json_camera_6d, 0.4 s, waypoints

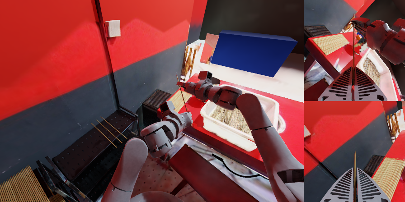R 172 -106 774, -38 -27 88, 85 28 46, 8. L 187 69 637, 52 -12 84, 72 -47 -51, 4. Base. Camera 642, 0 -78 -63
{"right": {"position": [0.172, -0.106, 0.774], "rotation": [0.370, -0.921, -0.125, 0.846, 0.278, 0.455], "gripper": 0.008}, "left": {"position": [0.187, 0.069, 0.637], "rotation": [-0.460, -0.872, 0.165, 0.716, -0.475, -0.511], "gripper": 0.004}, "base": [0.000, 0.000, 0.000]}

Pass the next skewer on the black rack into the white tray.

{"right": {"position": [0.173, -0.107, 0.775], "rotation": [0.370, -0.921, -0.125, 0.846, 0.278, 0.454], "gripper": 0.000}, "left": {"position": [0.187, 0.068, 0.638], "rotation": [-0.460, -0.873, 0.164, 0.716, -0.474, -0.512], "gripper": 0.043}, "base": [0.000, 0.000, 0.000]}
